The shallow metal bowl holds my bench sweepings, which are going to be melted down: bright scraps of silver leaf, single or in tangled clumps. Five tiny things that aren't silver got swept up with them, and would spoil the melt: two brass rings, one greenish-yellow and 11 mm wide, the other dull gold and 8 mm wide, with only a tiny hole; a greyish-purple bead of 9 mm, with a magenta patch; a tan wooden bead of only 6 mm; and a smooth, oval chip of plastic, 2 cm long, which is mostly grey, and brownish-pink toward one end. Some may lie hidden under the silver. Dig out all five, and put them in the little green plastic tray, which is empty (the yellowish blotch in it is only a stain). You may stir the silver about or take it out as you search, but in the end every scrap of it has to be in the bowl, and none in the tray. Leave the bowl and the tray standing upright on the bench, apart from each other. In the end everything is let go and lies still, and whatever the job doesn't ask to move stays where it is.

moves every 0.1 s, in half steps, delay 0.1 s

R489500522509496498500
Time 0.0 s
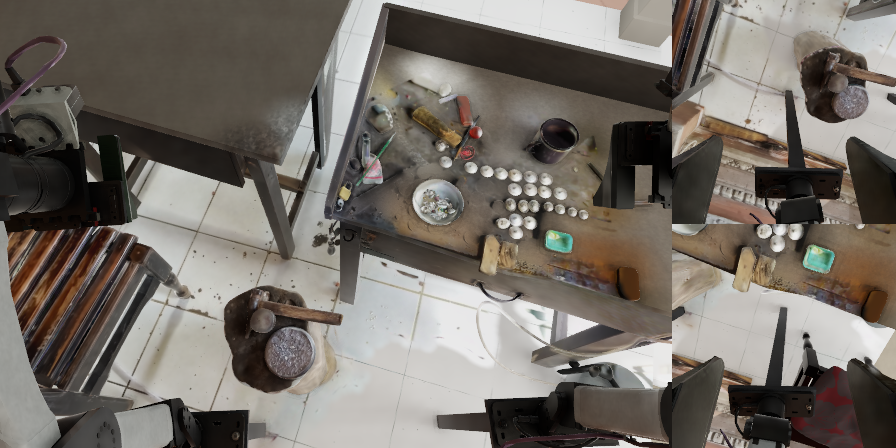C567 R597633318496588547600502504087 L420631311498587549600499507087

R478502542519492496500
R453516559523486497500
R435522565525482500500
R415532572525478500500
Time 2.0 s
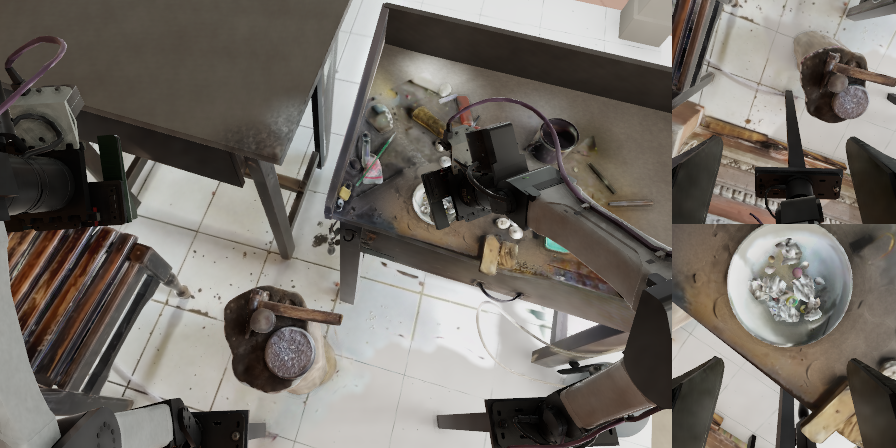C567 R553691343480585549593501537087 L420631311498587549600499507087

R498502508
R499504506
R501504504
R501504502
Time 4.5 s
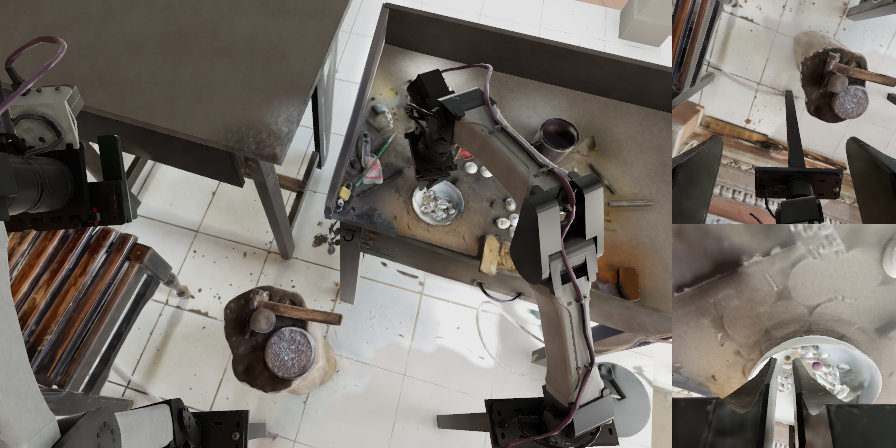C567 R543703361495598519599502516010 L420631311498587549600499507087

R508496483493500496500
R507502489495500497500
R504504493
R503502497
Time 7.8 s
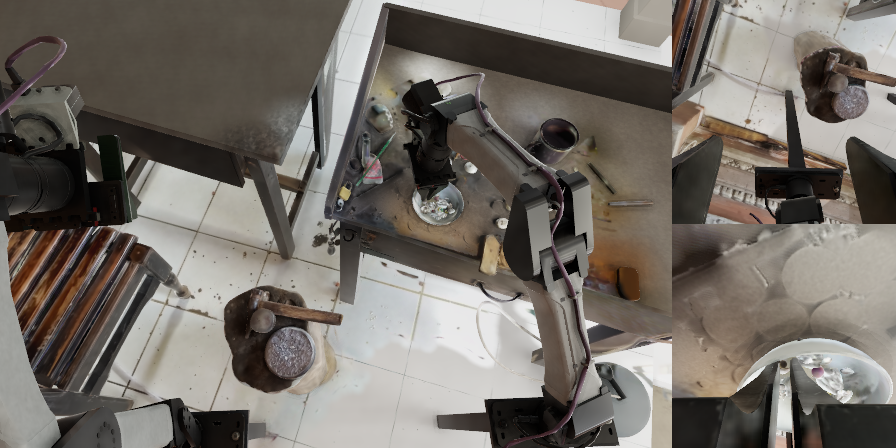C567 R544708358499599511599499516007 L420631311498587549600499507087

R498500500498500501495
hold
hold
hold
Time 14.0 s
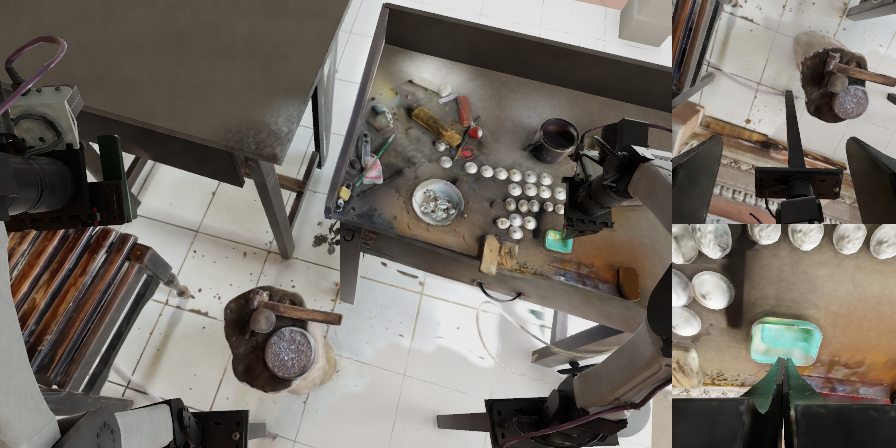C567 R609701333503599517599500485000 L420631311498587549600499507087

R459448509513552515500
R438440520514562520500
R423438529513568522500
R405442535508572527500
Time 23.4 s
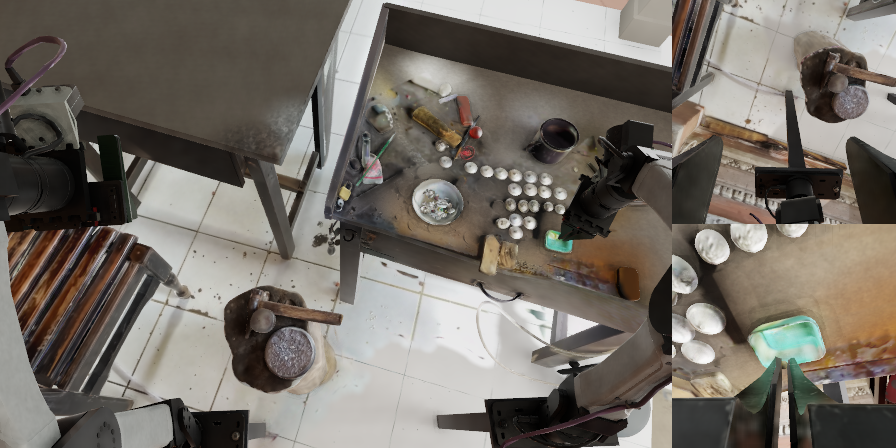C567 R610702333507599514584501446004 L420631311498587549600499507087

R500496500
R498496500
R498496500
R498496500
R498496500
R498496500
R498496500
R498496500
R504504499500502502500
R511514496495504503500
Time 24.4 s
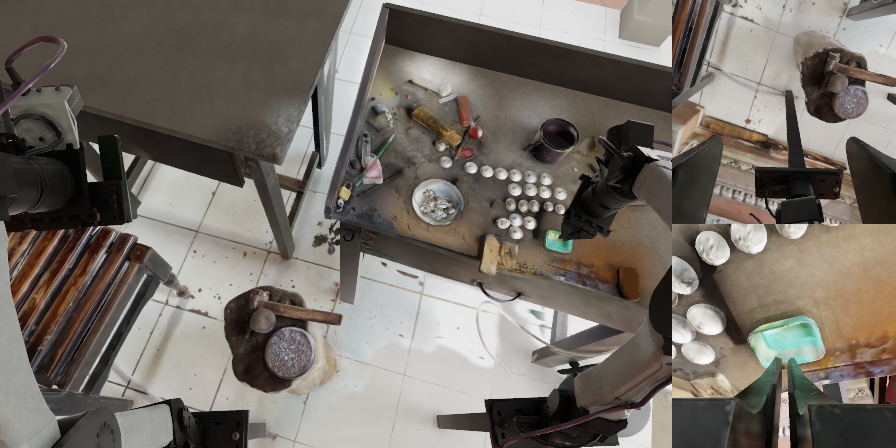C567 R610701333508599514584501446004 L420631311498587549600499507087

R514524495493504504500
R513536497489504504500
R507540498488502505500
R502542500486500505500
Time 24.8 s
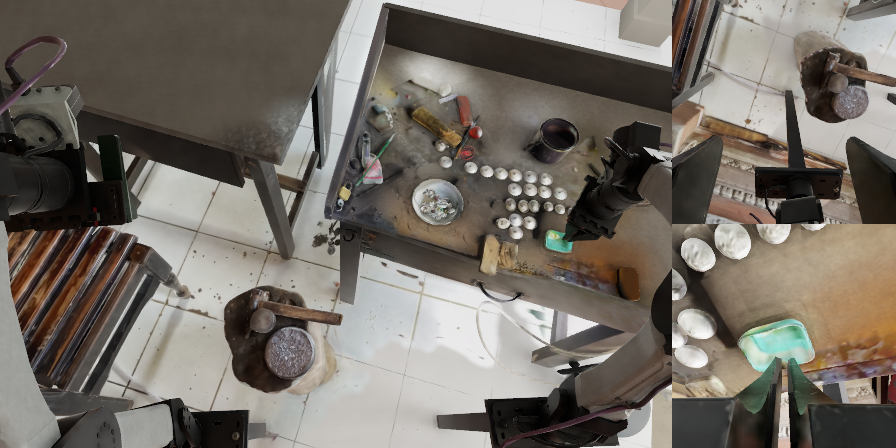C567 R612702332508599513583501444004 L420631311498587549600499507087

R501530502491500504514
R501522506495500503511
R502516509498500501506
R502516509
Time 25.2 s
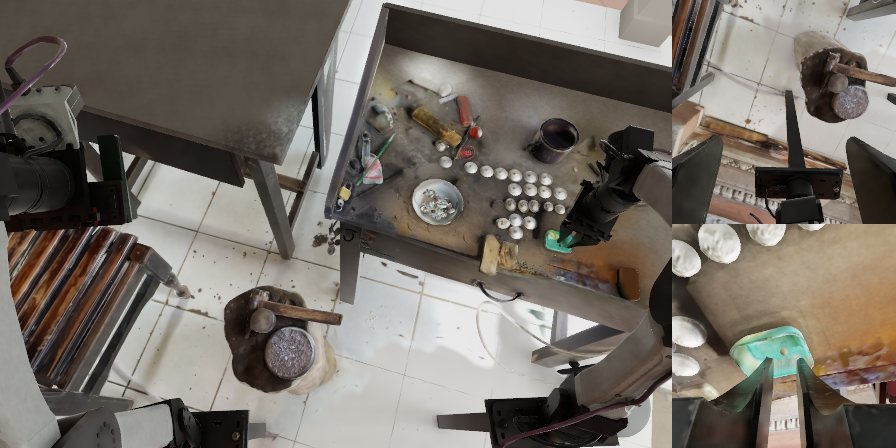C567 R612705331507599510583500444016 L420631311498587549600499507087

R502516509
R502514509
R502492507504500501500
R501466506511500498500
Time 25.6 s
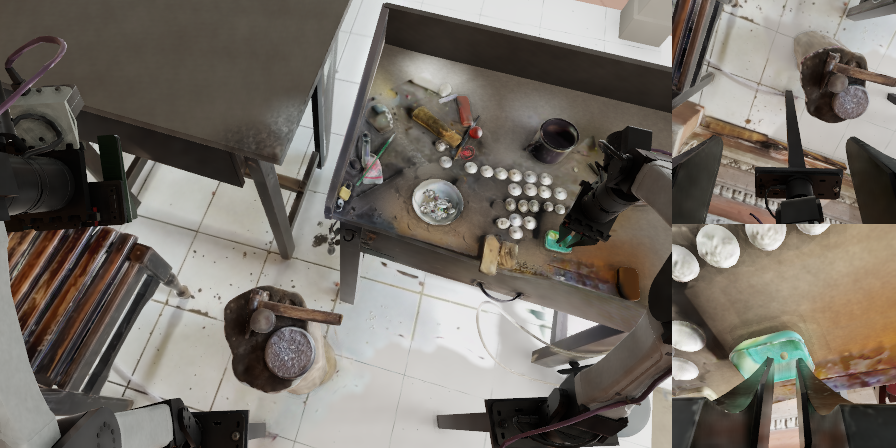C567 R612706331507599509583500444015 L420631311498587549600499507087

R493428502520490494500
R485392501529480492500
R437394514524448493500
R389424527514420495500
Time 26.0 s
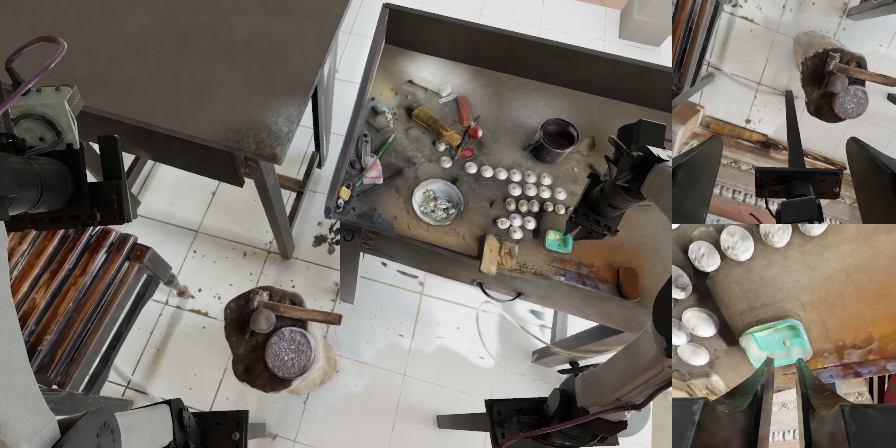C567 R613697334510598519585502447015 L420631311498587549600499507087

R343466536495394495500
R334486540487382495500
R340500540483380494500
R346512535481380493500
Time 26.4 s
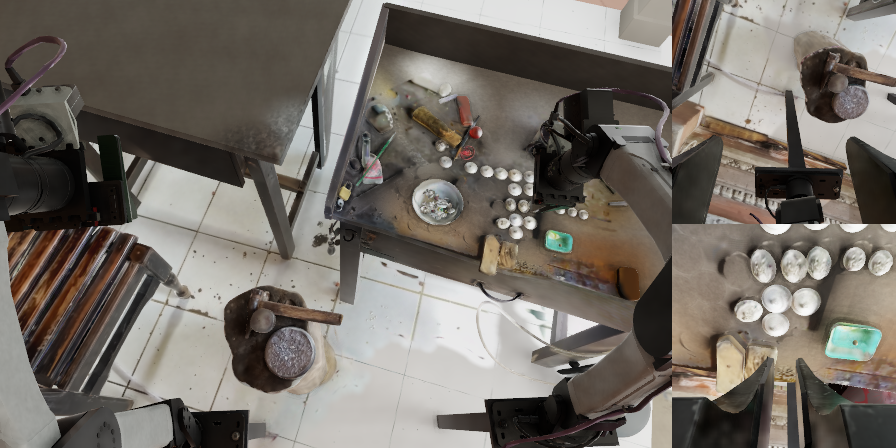C567 R590689344503596528600498496015 L420631311498587549600499507087

R349518530481386493500
R351520530485390494500
R367528524485402494500
R383534517487412495500
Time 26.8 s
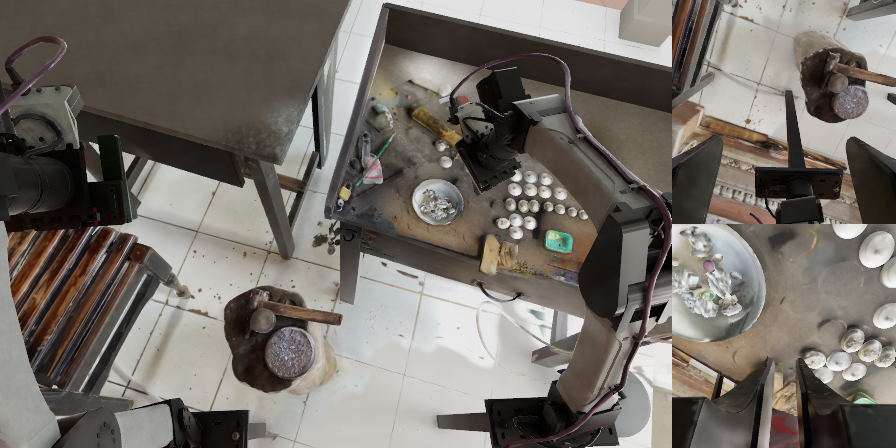C567 R565691354494597524586493551015 L420631311498587549600499507087

R414544506484436496500
R438550500482456498500
R465548490482474498500
R482542481482484500500
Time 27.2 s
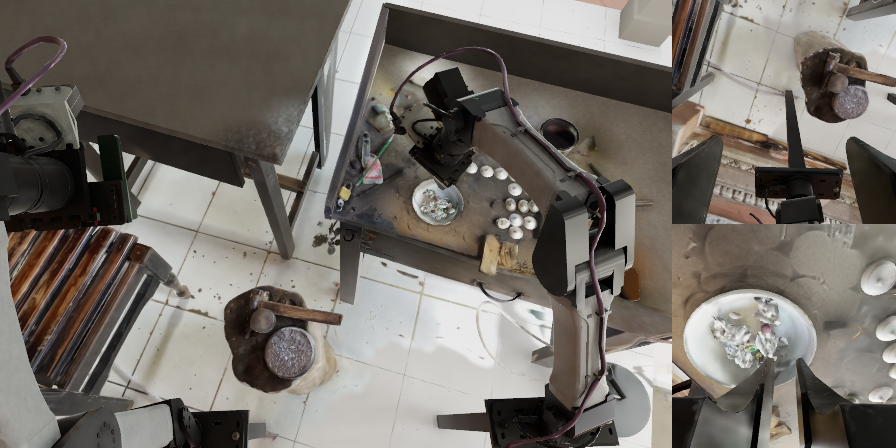C567 R551698360490598519566492575015 L420631311498587549600499507087

R490526475484490500500
R489512477487494501500
R489506479489494504500
R491504479489496504500
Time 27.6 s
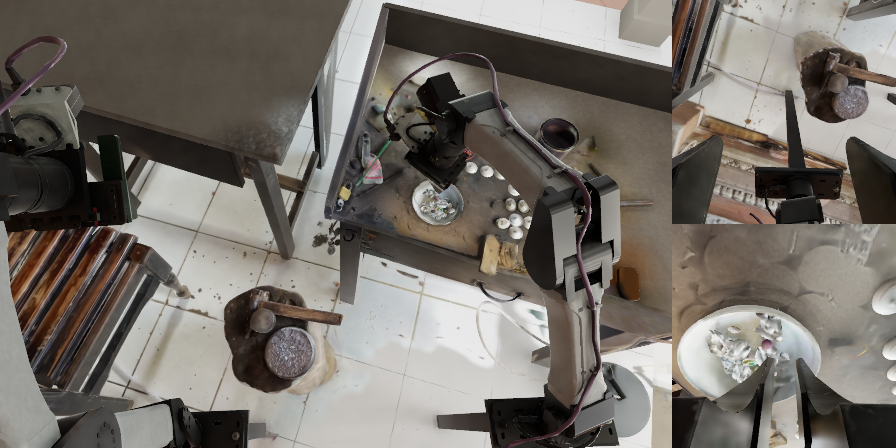C567 R550702360491598516563494577015 L420631311498587549600499507087

R491504479489496504500
R489506479489496504500
R493506480489496502500
R495508485492498500500
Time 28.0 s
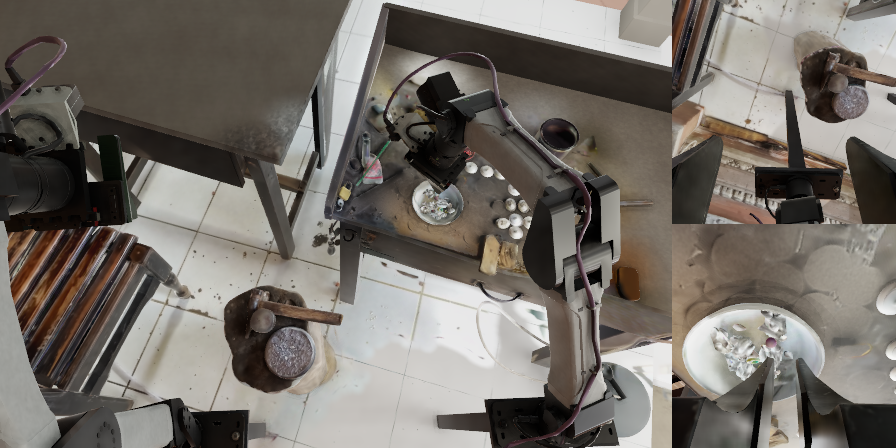C567 R550701359490599514563496578015 L420631311498587549600499507087

R498504491
R497500495
hold
hold
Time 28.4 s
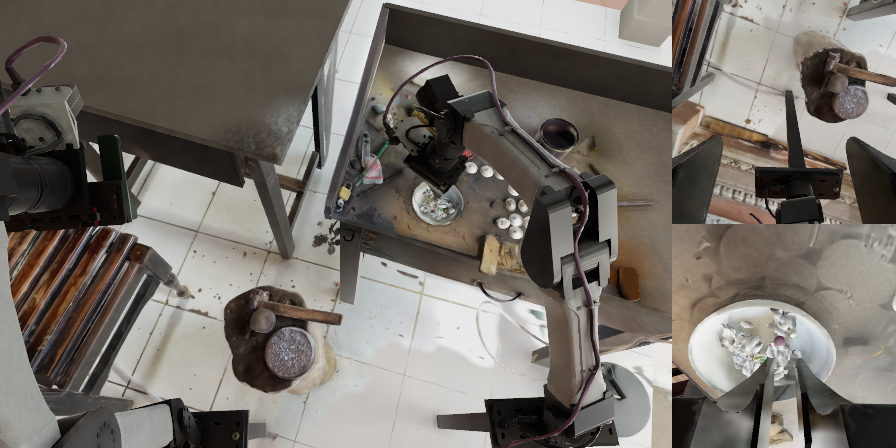C567 R550702357490599510562498578015 L420631311498587549600499507087

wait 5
R498500501
R492504498500498500500
R494512499
R494520499498498500500
R498528501496500499500
R500534502495500497500
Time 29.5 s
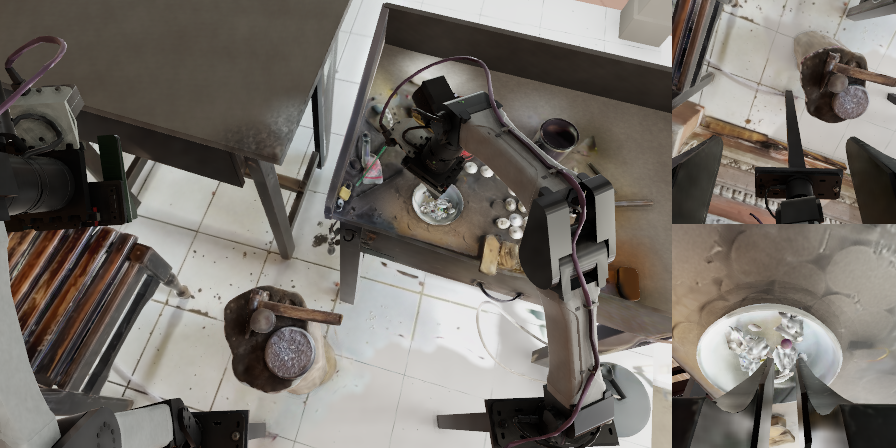C567 R548703357490599510561499579015 L420631311498587549600499507087

R500534502
R499524504
R501512504
R501508506
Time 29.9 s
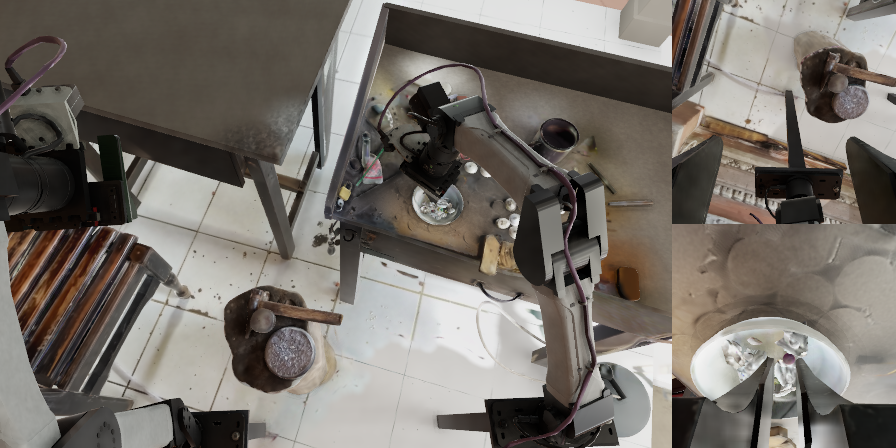C567 R549707356491599507561500579015 L420631311498587549600499507087

R501508506
R501508506
R501508506
R501508506
R501508506
R501506506
R501504504
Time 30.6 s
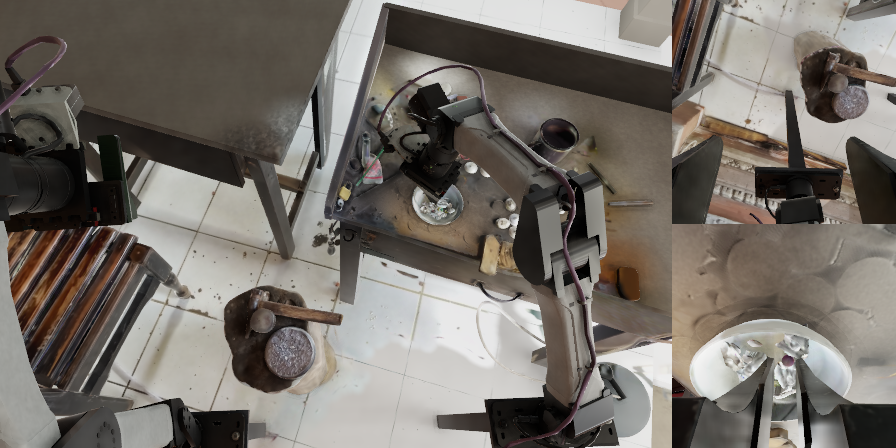C567 R549707356491599506561501579015 L420631311498587549600499507087

hold
hold
hold
hold
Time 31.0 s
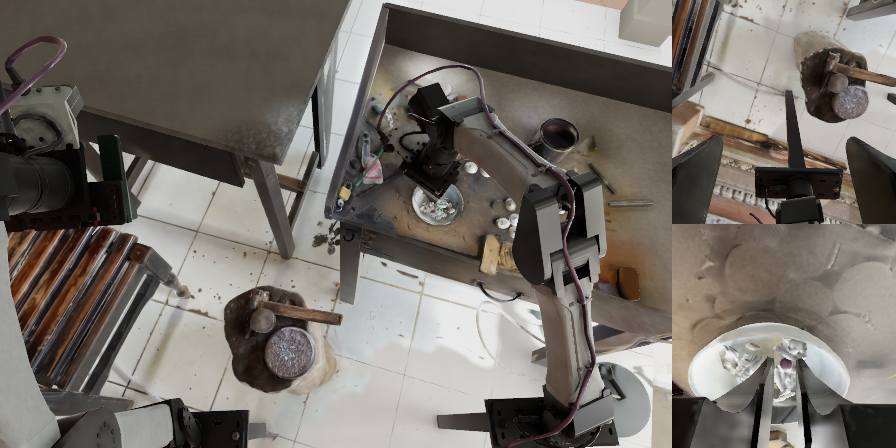C567 R548708356491599507561500579015 L420631311498587549600499507087

hold
R503502497
R503504497496500499500
R501504496496500499495
R500502498498500500495
R498500501500500500495
R500500502500500500495
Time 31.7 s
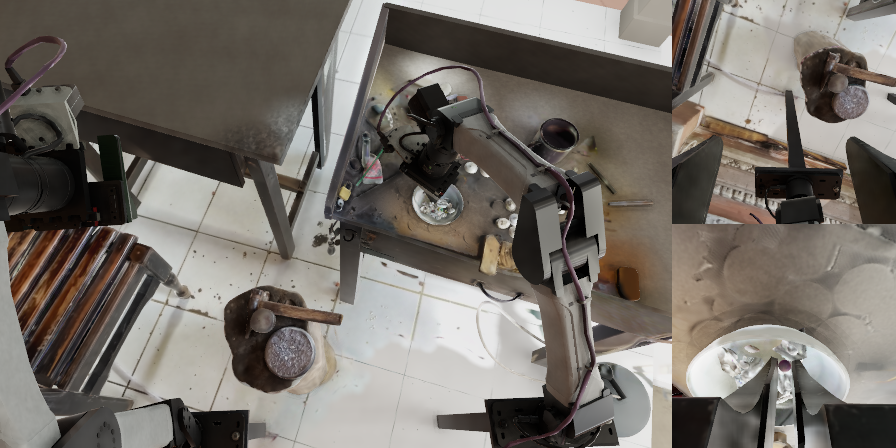C567 R548708356491599507561500579009 L420631311498587549600499507087

R500500502500500500495
R500500502500500500495
R500500502500500500495
R500500500500500500495
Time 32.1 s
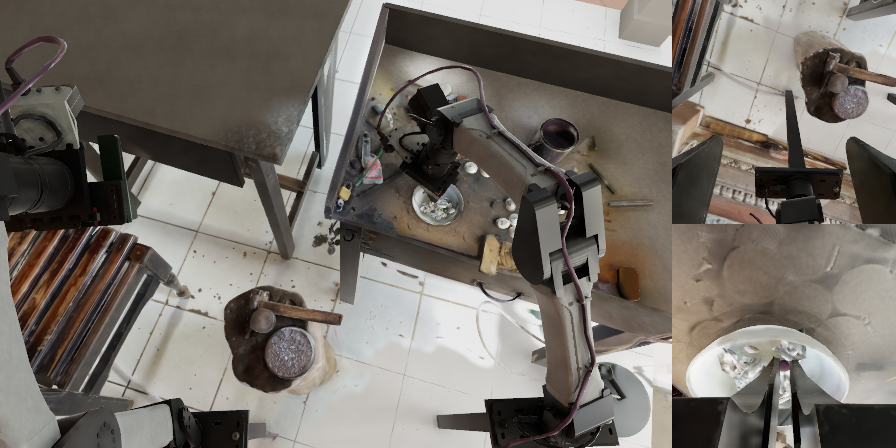C567 R548708357491599507561500579007 L420631311498587549600499507087

R500492500500500500508
R500484500502500500500
R500472498503500503500
R500460498505500503500
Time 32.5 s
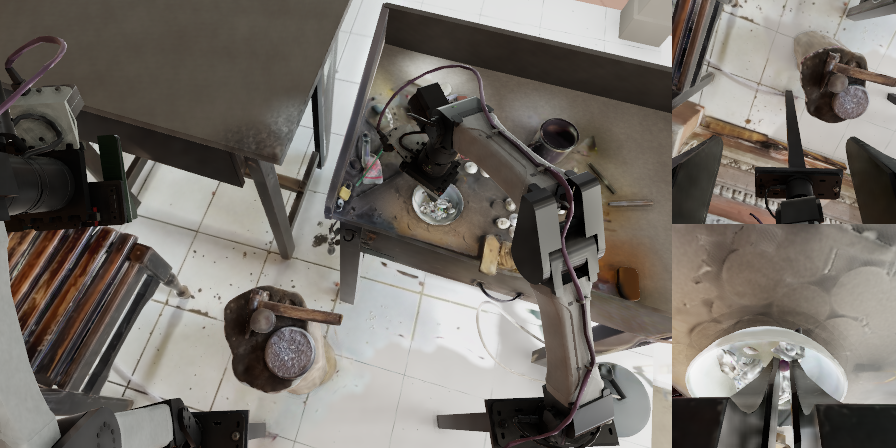C567 R548708357491599507561500579007 L420631311498587549600499507087

R500454498507500504500
R499448496509500504500
R499448496509500504500
R501448496509500504500
R500450500509500504500
R500452500509500504500
R500452500507500504500
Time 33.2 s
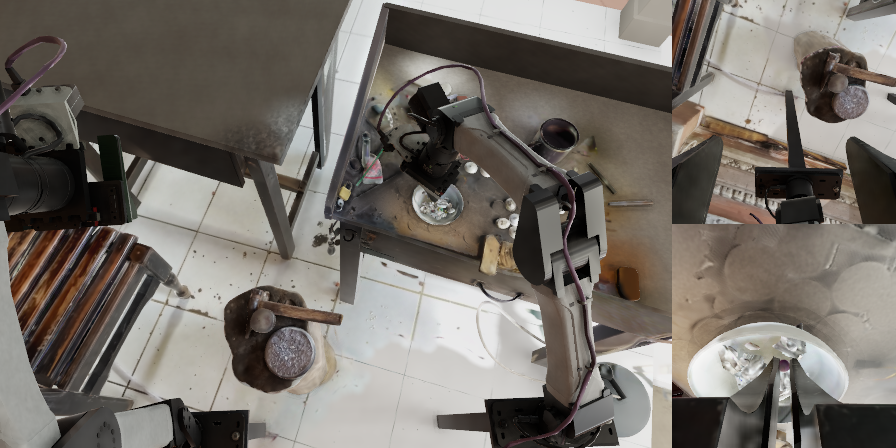C567 R548707357491599507561500579007 L420631311498587549600499507087

R500454500507500504500
R498456500507500504500
R499466498
R501482496
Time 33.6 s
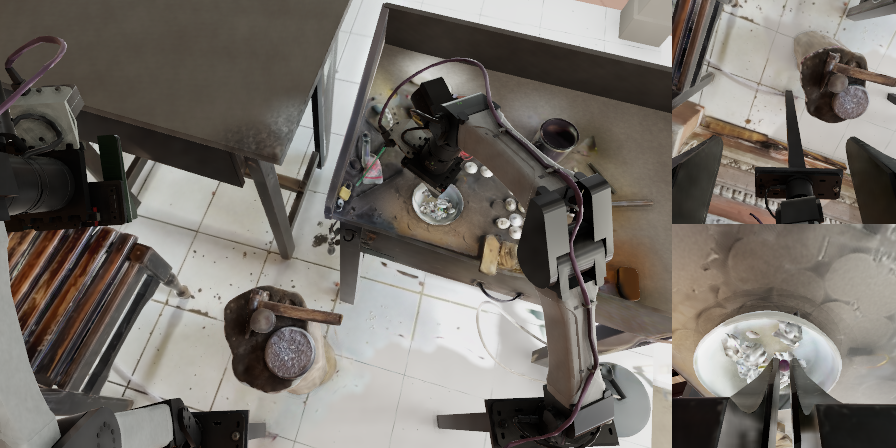C567 R548703357489599511561498579007 L420631311498587549600499507087

R501500494
R502508492
R502508492
R501508494
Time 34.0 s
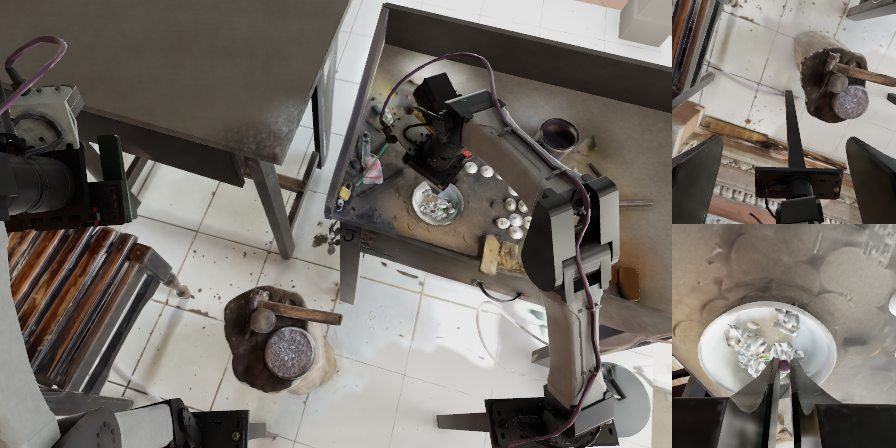C567 R548700357489599512561497579007 L420631311498587549600499507087

R501506496
R499506498
R498504500
R498504500
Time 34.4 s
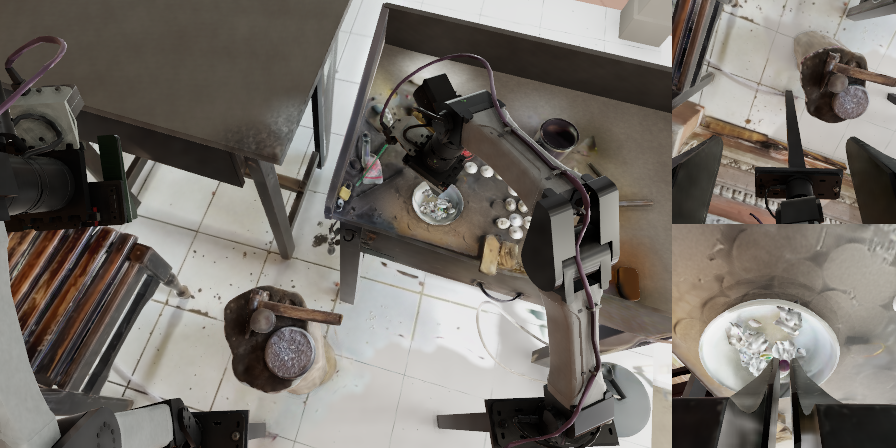C567 R548701357489599511561498579007 L420631311498587549600499507087

R500504500
R500504500
R503486503505502503500
R507466504511502505500
R543454492511510505500
R574438491517518506500
R616434487521530507500
R640444484521538505500
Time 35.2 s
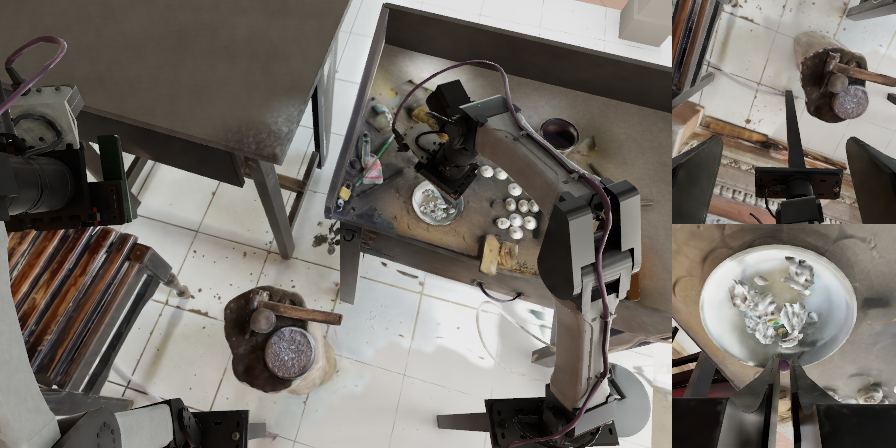C567 R556698350491599509565500576007 L420631311498587549600499507087

R651462479521544505500
R649474478522546503500
R646486475522546501500
R643490477522548501500
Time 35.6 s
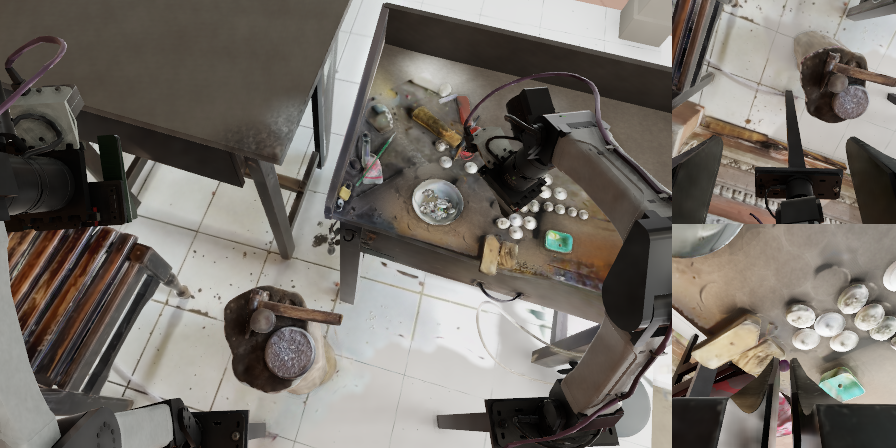C567 R582693341493599513581498559007 L420631311498587549600499507087

R630498482521546499500
R619504485519544498500
R586520494513534499500
R563530496506526499500
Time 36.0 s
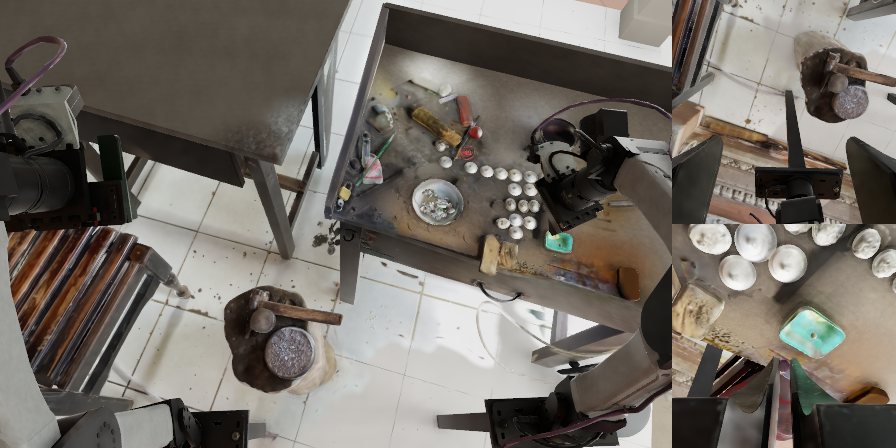C567 R603695332496599516592498538007 L420631311498587549600499507087

R535530510504516499500
R519532517500510500500
R510528519500506500500
R508522518502506499500
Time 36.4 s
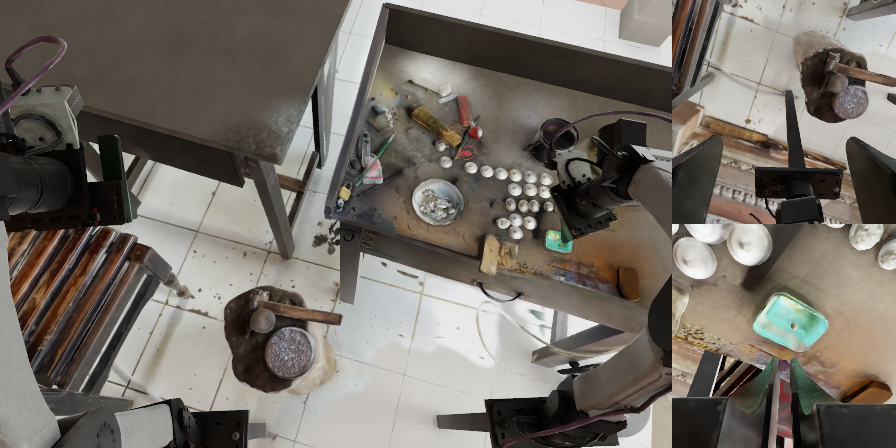C567 R608699330497599514595499532007 L420631311498587549600499507087

R509510523507506498500
R509506523509506498500
R509506523509506498500
R509506523507506498500
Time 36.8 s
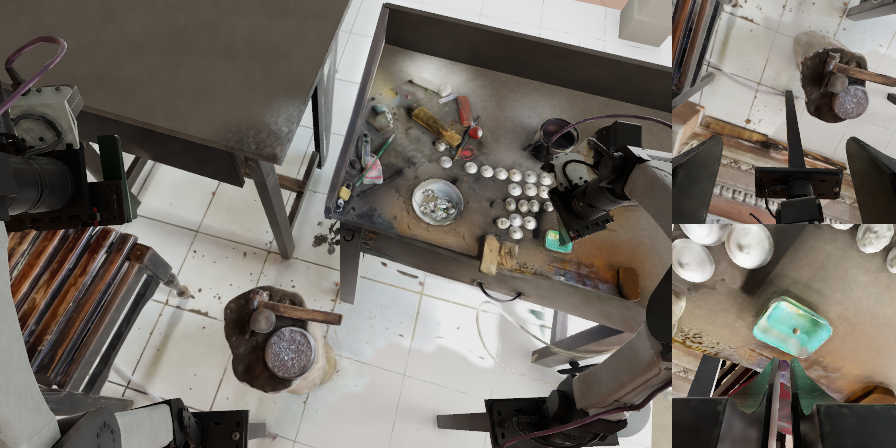C567 R608700330496599513595499532007 L420631311498587549600499507087

R508506518507506498500
R507504512
R506502508
R505500503
